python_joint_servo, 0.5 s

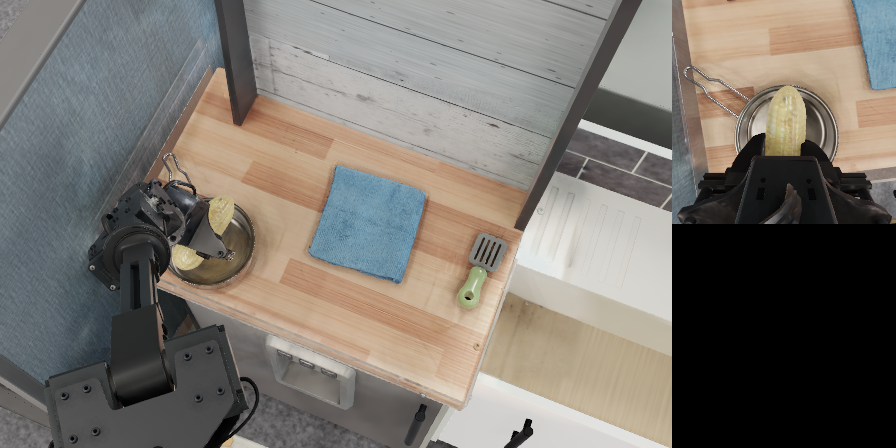R joints 42 2 41 -24 34 65, 235 155 56, 33 -3 -94, -11 -99 0, 30. Camera -17 -105 850, 37 16 -92, 39 -92 0
arm.servo_j([0.729, 0.039, 0.715, -0.419, 0.597, 1.143])
arm.gripper.move(0.030)

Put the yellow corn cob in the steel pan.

arm.servo_j([0.745, 0.132, 0.743, -0.530, 0.504, 1.272])
arm.gripper.move(0.047)
